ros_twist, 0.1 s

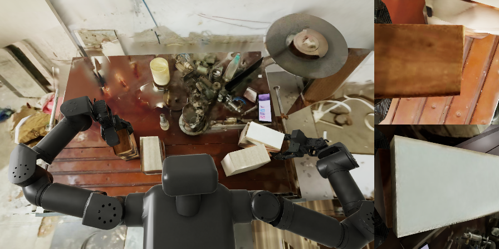R 290 -443 72, 29 56 -78, 89 -46 0, 75. L 346 323 136, -11 -3 -99, -32 95 1, 82. Camera -10 -4 1156, 38 0 -93, -4 -100 -1

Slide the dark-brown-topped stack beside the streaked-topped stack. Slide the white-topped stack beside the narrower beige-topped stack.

right_twist: {linear: {x: -0.044, y: -0.025, z: 0.000}, angular: {x: -0.01, y: 0.00, z: -0.45}}
right_gripper: {position: 0.051}
left_twist: {linear: {x: -0.044, y: -0.008, z: -0.006}, angular: {x: -0.04, y: -0.05, z: -0.15}}
left_gripper: {position: 0.054}
